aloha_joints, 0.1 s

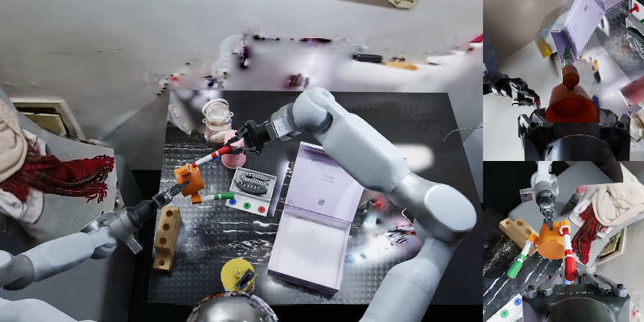R joints 27 58 -61 78 33 3 -60, 561 38 352, 5 71 -70, 76 43 49, 19. L joints 1 -24 89 -90 42 13 -60, 510 154 243, 57 -81 16, 47 16 -87, 84. Camera -31 -5 1344, 49 0 -87, 3 -100 1
[0.015, -0.416, 1.561, -1.571, 0.739, 0.232, -1.040, 0.83, 0.479, 1.010, -1.057, 1.354, 0.582, 0.059, -1.050, 0.18]

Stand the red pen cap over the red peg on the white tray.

[0.015, -0.416, 1.561, -1.571, 0.739, 0.232, -1.040, 0.42, 0.471, 1.012, -1.057, 1.378, 0.582, 0.040, -1.028, 0.00]
